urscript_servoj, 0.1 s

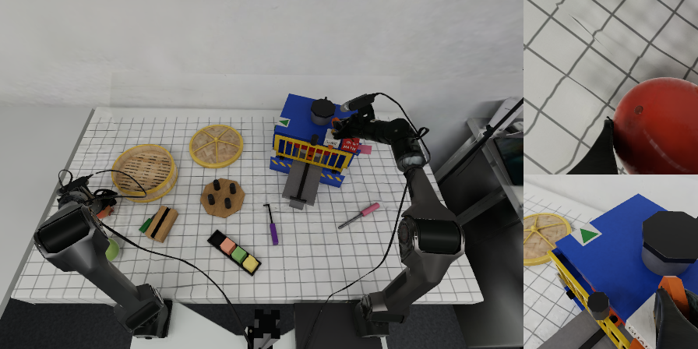R joints -4 100 -90 44 44 -56, 496 -228 282, 70 42 -57, 51 -86 -1, 9. L joints 39 106 -58 -6 21 6, 324 553 40, 33 26 -91, 61 -79 0, 73. Camera -104 22 910, 55 -2 -84, 0 -100 2
servoj([-0.0682, 1.7413, -1.5667, 0.7656, 0.7661, -0.9764]) # right
rq_move(233) # right
servoj([0.6832, 1.8454, -1.0156, -0.1099, 0.3611, 0.1057]) # left
rq_move(68) # left

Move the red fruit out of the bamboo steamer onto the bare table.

rq_move(255) # right
servoj([0.6832, 1.8458, -1.0156, -0.1113, 0.3597, 0.1067]) # left
rq_move(124) # left
